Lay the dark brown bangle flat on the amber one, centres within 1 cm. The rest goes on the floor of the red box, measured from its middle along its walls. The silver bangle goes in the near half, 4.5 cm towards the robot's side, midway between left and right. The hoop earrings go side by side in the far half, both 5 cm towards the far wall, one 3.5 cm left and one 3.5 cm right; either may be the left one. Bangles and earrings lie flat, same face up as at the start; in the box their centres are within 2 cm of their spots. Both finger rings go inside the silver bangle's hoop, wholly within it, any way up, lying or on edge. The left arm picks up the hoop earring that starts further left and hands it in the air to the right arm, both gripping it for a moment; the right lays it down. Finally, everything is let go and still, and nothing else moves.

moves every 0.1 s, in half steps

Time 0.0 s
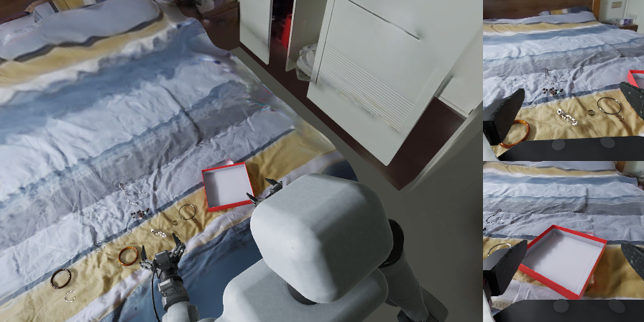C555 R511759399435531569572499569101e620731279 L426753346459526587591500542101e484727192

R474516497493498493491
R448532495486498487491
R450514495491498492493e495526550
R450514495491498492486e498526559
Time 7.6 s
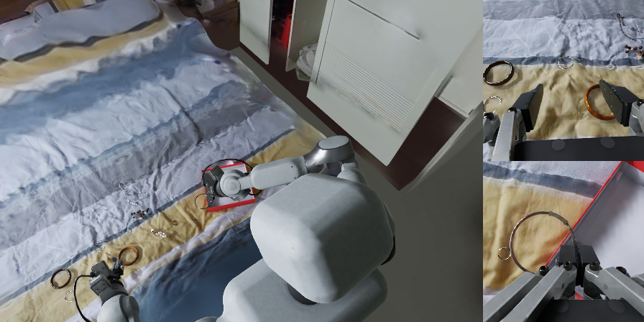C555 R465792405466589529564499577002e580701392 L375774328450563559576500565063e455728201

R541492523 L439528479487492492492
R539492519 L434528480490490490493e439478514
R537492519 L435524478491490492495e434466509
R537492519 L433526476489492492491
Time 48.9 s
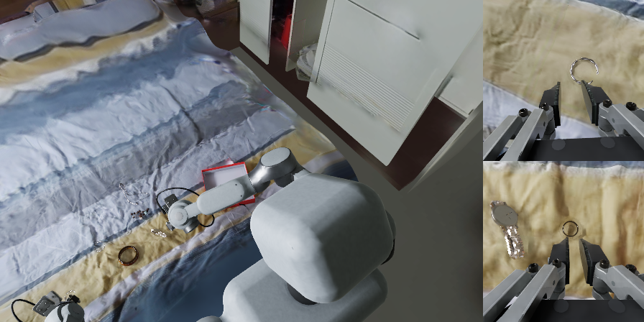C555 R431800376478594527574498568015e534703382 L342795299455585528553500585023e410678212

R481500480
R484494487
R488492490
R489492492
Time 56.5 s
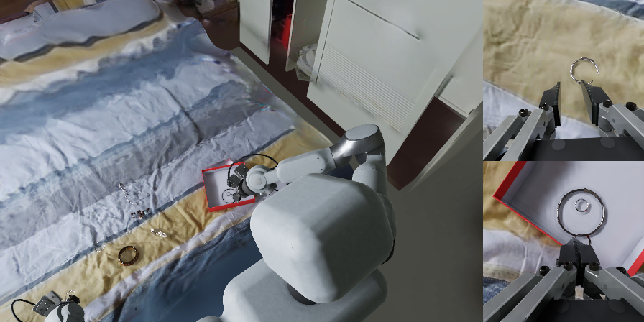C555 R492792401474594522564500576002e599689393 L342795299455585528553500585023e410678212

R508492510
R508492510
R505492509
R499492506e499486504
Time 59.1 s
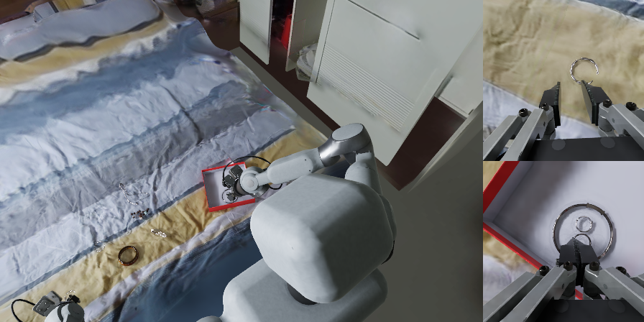C555 R486802407473594523564500577002e590690395 L342795299455585528553500585023e410678212

R505516497
R502514498
R502512498500498498515
R502506498500498498515
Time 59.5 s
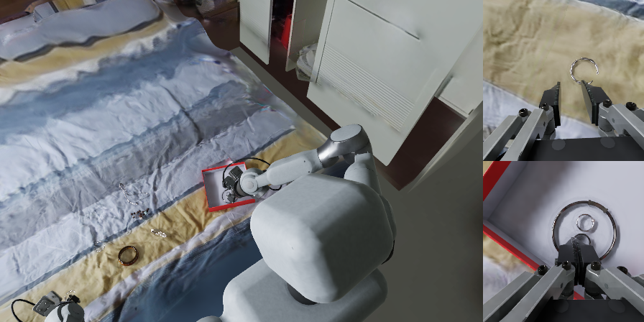C555 R486804407473594523564499577004e589691395 L342795299455585528553500585023e410678212

R504504499500500500512
R502502498
R504502499
R506502499
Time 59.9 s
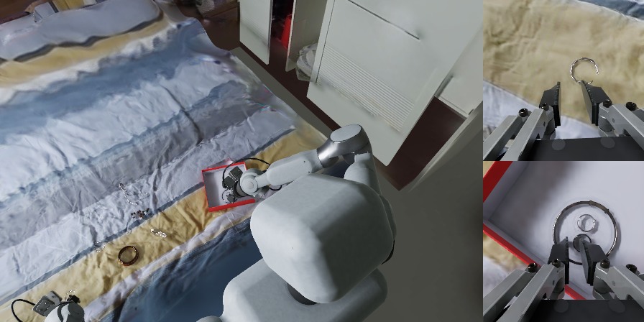C555 R486804407473593523564499577016e589691395 L342795299455585528553500585023e410678212

R504502499
R502502498
hold
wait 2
R500496500 L483520515
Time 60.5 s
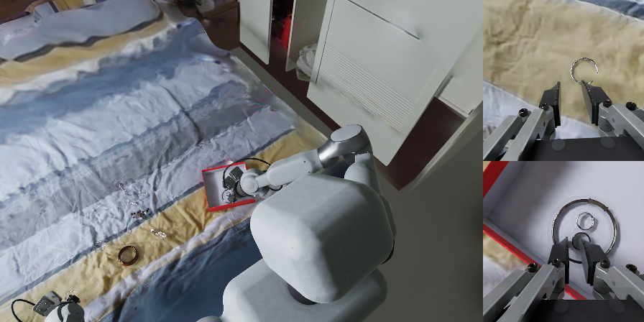C555 R486804406473594523564499577016e589691395 L341796299455585528553500585023e410679213

R500490500 L469540529
R500490502 L475532524
R497480504 L484514507
R499470504 L492510501
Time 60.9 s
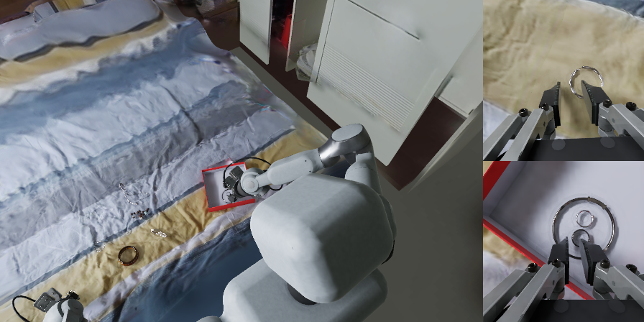C555 R487802406474594523564499577016e590690395 L338801303455584528552500585023e409684217

R498448502 L499510504
R500438500 L502512500
R496440499 L504512499
R496462501 L506514499
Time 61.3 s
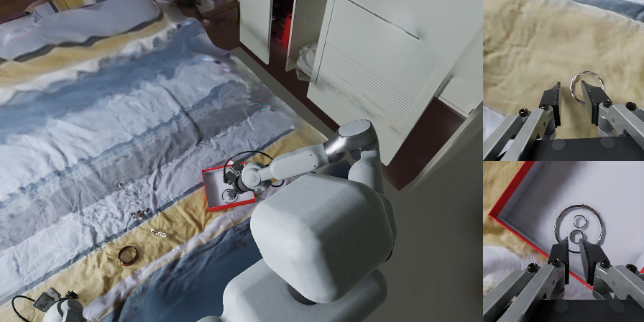C555 R488793406474594523564499577016e593686395 L336801303454584529552500585023e409685217

R503474494e506478503 L509514497
R512480490e510476504 L511516498
R514480488 L511516496
R512484490 L511516496
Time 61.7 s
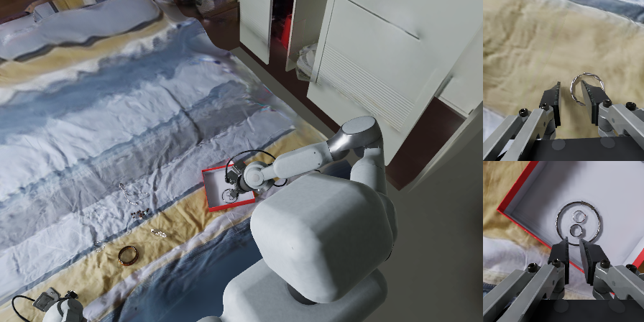C555 R490789403474594523564499577016e595682396 L336801303453584529552500585023e409685217

R507486493 L511518496
R505488495 L511518496
R507488495 L513518494
R507486493 L513518494
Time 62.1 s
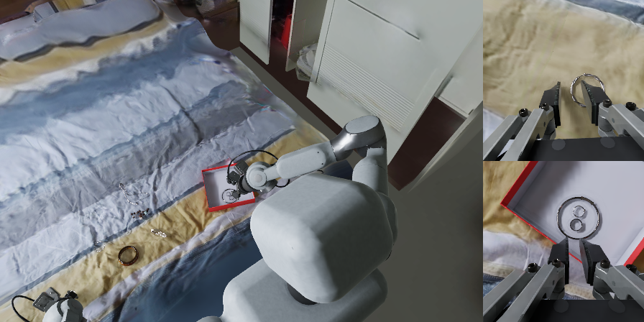C555 R491787402474594523564499577016e597681395 L336801304453583529552499585023e409685217

R505488495e502484502 L513520494
R500492498e497486504 L513520494496502497477
R500496502 L515518495496502497477
R498498502 L512518490496500497486
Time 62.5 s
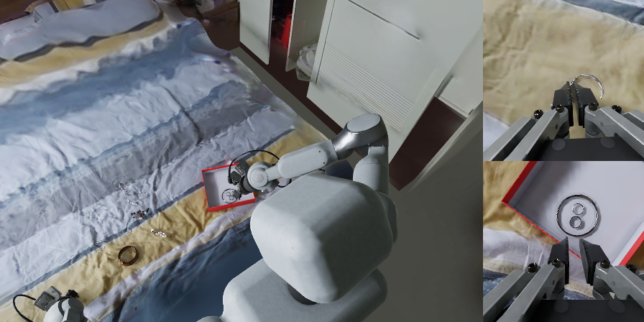C555 R492786401474594523564499577016e598679396 L336802305453583530553499585004e409686218

R498498502 L513516486
R498498502 L512514488
R498498502 L510514488
R498498502 L510514490
L512514490
L512514490
L510514490
L510514490
L512514490
L510514490
L510514490
L510514490
L510514490
L510514490
L510514490
L510514490
R498484500 L510510490
R496468499500498500500 L510504490
R481460493507488507500 L510492490
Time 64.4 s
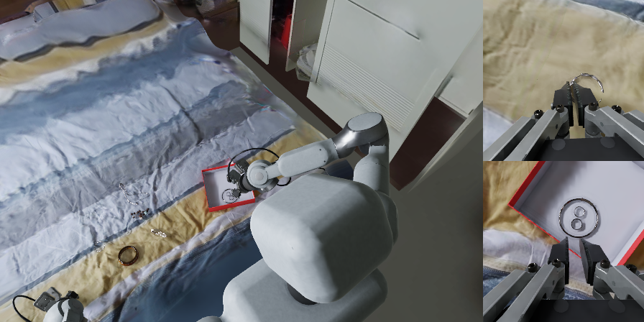C555 R492783401473594523563499577016e598678396 L336802304454584529552500585004e409685217

R470462489512478514500 L509480495
R469478478510476514500 L507450505
R473490481508478512500 L505426515502504500498
R478496484506482511500 L502426521
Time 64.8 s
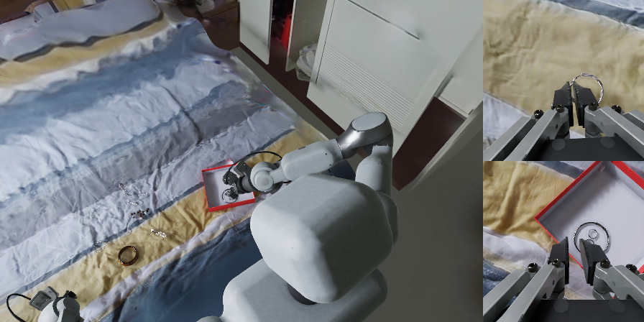C555 R484777398458588525549498587016e601677395 L339793302455585528553501585004e410680214

R482502487506484511500 L521444532504510503498
R478504484506482511500 L541454546502518500498
R481506482504484511500 L544460548502520500498
R482506487504484511500 L544470552504520503498
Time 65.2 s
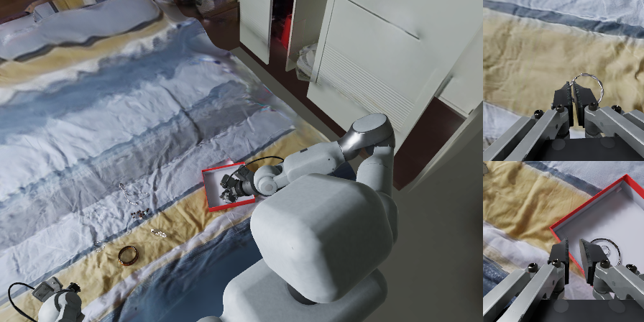C555 R479776395449583523538498592016e602678394 L345786308458585532561501579004e410676212

R480506488504482511500 L551486554502522500498
R481506491504484511500 L555492554502522498498
R481506491504484513500 L555492554502522500498
R480508488504482513500 L558494553502524500498
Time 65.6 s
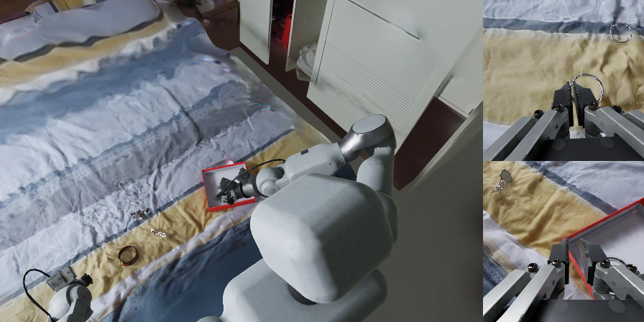C555 R472776392436575517524498597016e602679394 L356785318463585539574501568004e410677213

R481508491504484511500 L560496553502524498498
R479508490502484513500 L556496552502522500498
R476506488502482514500 L557496555502524500498
R479508492502484513500 L558496553502524498498
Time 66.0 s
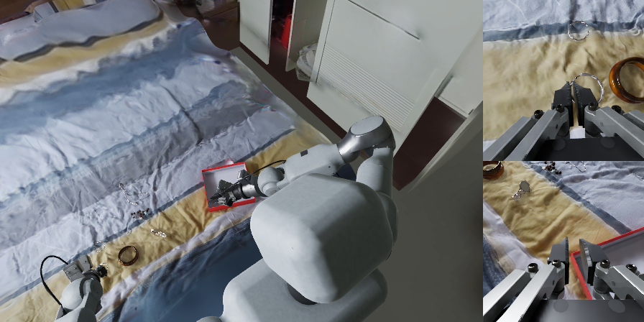C555 R467776390427568510511498599016e602680394 L367785327471585544584500555003e409679215

R479508490502484511500 L554494552502522500498
R479506490502484513500 L557494555502522500498
R481506491500486510500 L560494553502522498498
R492510497499492504500 L556494552502522500498
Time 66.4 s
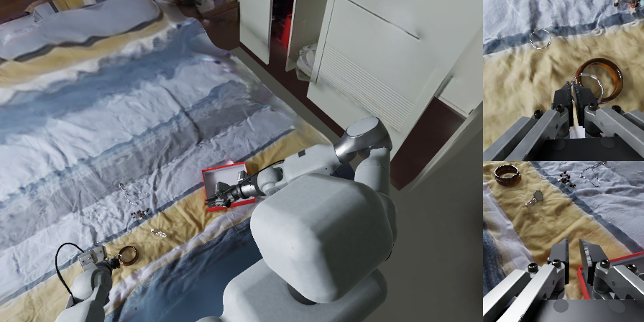C555 R463776387421561502501497600016e600682394 L378785337478585548591500541003e408682218

R498506500 L556494552502524500498
R502506502 L558494553502524498498
R502504498 L554494550502522500498
R502504498e505508497 L556494552502522500498
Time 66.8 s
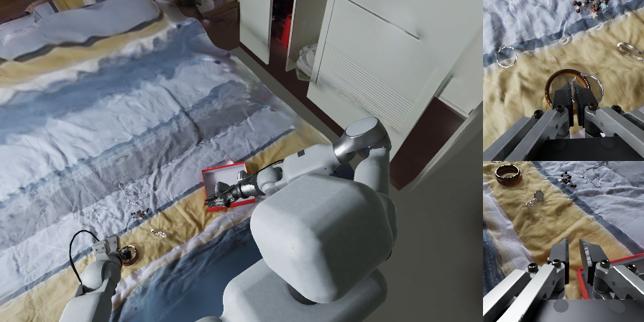C555 R463777388421561502500497600016e600682394 L389785346486585551597500526003e407686222

L558494553502522500498
L554492552502522500498
L558494553502524500498
L552494550502522500498
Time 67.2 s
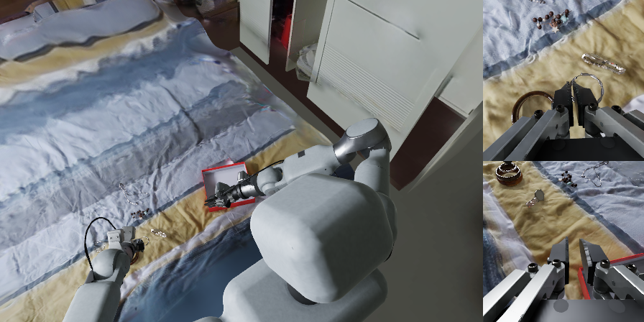C555 R463777387421561501500497600016e600683394 L401785355495585553600500510003e406690229

L550496549500522500498
L552494552500522500498e488502547
L550494551502520500498e488496547
L548494549502522500498
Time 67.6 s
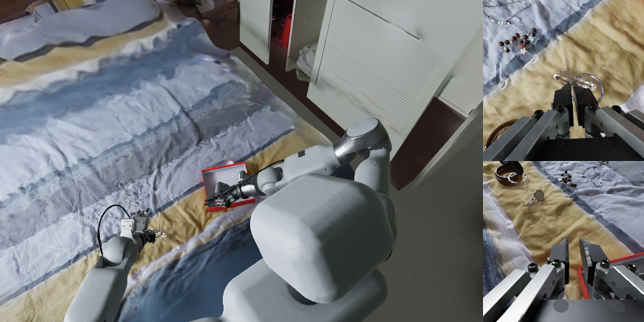C555 R463777388421561502500497600016e600683394 L412785364503585553600500494003e404691237

L550496549502524500498
L548494549502522500498
L548496549502520500498
L550496551502522500498e489488561
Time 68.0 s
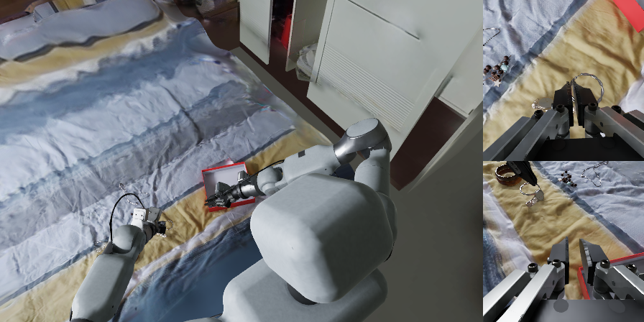C555 R463777388421561502500497600016e600683394 L422785372511585552598500480003e403693245

L551496547500522500498e489480565
L546494549500522502498
L548494551502522502498
L548496549502520500498
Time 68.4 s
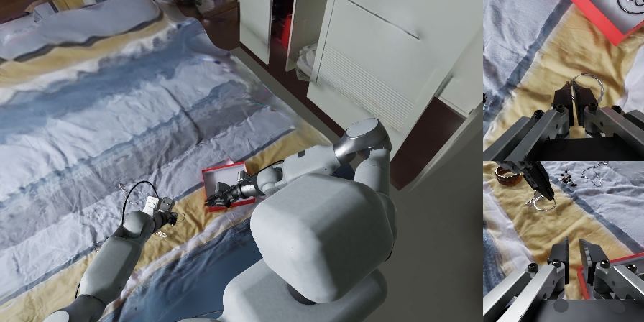C555 R463777388421561502500497600016e600683394 L435785382520585549593500463003e402691260

L548496549502522500498e500482567
L548496549502522500498e502476571
L541494546502520502498
L521496530502512502498
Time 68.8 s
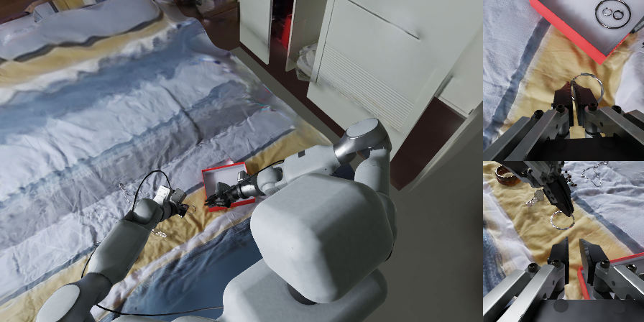C555 R463777388421561502500497600016e600683394 L445785390527584546587500450003e403689272

L518496525502510500498
L520496524500510500498e503478541
L522494526500510500498e505472543
L514494523502508502498
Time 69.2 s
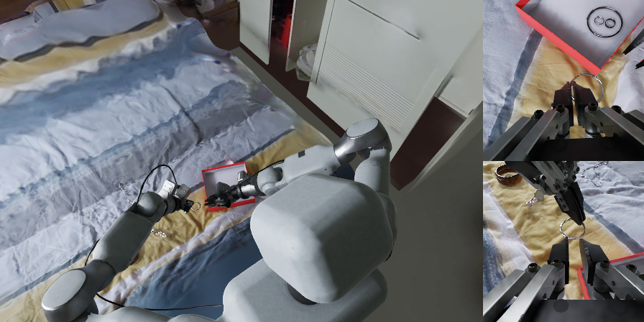C555 R463777388421561502500497600016e600683394 L449785394530584544584499445003e404686278

L509498518502506502498
L512496514502506500498
L510494514e502478525
L508496514502504500498e503474527
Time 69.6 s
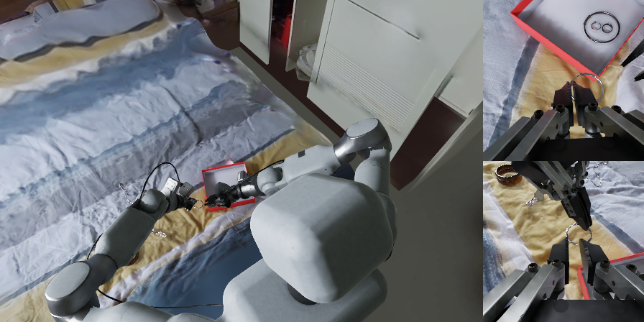C555 R463777388421561502500497600016e600683394 L452785396532584544582499442003e405685282

L506496513500506502498
L506496511500506502498
L502494511
L499496506
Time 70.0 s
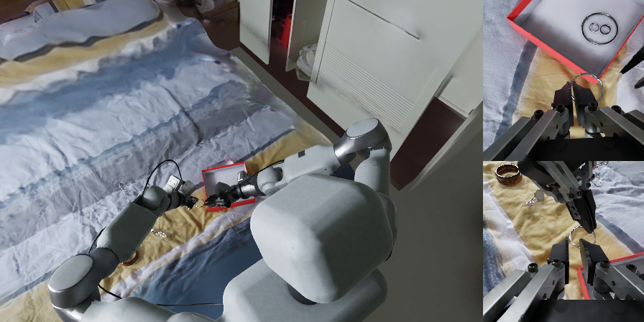C555 R463777388421561502500497600016e600683394 L453785397532585542580500440003e405683285

L497496504
L499496504
L499496504
L499496504
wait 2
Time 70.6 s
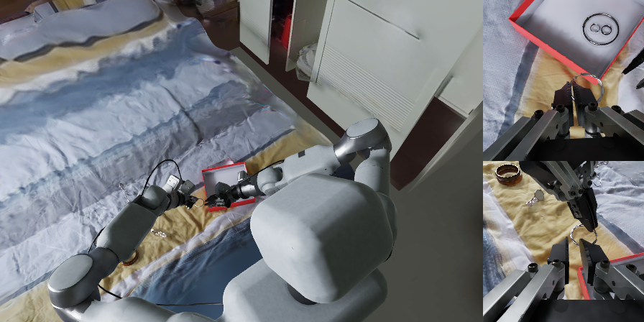C555 R463777388421561502500497600016e600683394 L453784398532585542580500440003e405682285

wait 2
R484512501
R471520501
R465522500
R473518503
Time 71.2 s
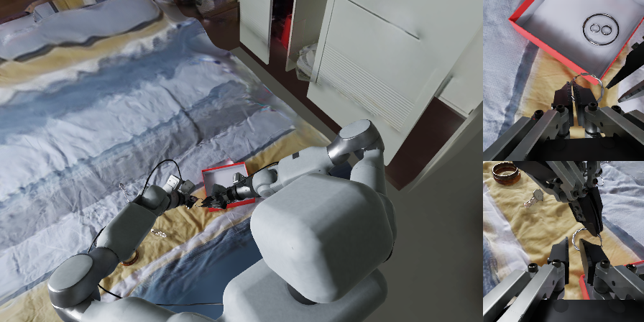C555 R458780387421562501500497600016e595686395 L453784398532585543580500440003e406682286

R477514502
R481510503
R487506502
R494508501
